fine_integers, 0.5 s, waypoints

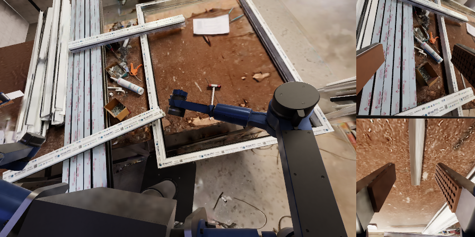R 558 -50 80, 38 17 -91, -39 92 1, 47. L 314 523 447, 78 0 -62, 29 -89 36, 75. Camera 142 -175 874, 34 12 -93, 14 -99 -7
55787,-5030,7974,-5345,26688,1252,4745,31389,52269,44704,25804,6383,12490,7488

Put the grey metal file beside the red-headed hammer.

55874,-4691,6556,-5412,26773,1286,4962,31390,52268,44706,25793,6403,12486,7488
